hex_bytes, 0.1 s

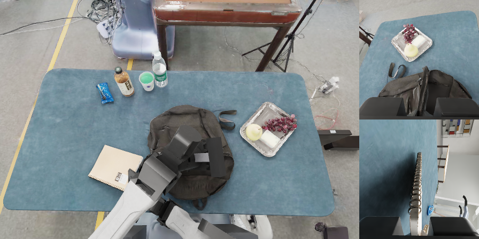R -194 809 106, -81 33 49, -28 -94 17, 6. L 77 613 137, 71 65 27, 12 27 -96, 8. Camera 878, 0 92 38, 100 0 0

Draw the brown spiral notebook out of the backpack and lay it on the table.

7E57DF8368118067F7FFF800800800800800800F3F
